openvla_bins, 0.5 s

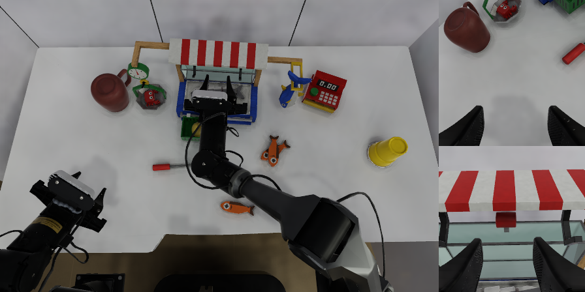R -4 -156 675, 7 -92 39, 100 7 -2, 42. L -276 84 594, 9 -43 90, 78 59 21, 54. Camera 757, 0 -31 -95

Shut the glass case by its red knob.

128 128 128 128 128 128 108 128 128 128 128 128 128 136
